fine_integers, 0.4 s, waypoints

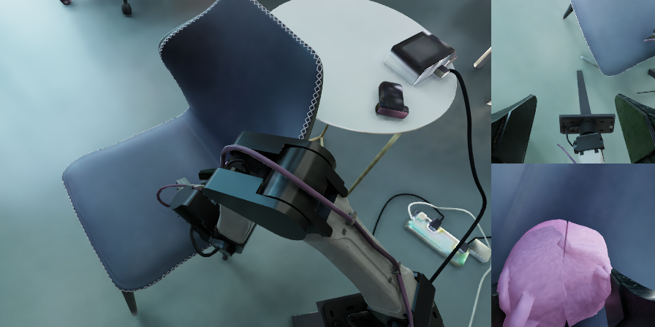R 353 -107 513, 88 -29 -38, 41 4 91, 64. L 280 332 899, 45 -1 -89, 0 -100 1, 87. Camera 31 -6 1162, 47 -16 -87, -19 -98 8
35349,-10682,51267,15434,13219,6943,6367,28039,33234,89878,30486,-6,7292,8700

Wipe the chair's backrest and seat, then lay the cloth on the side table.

33339,-11379,51049,15261,12706,6742,5790,28037,33223,89882,30479,-22,7294,8700
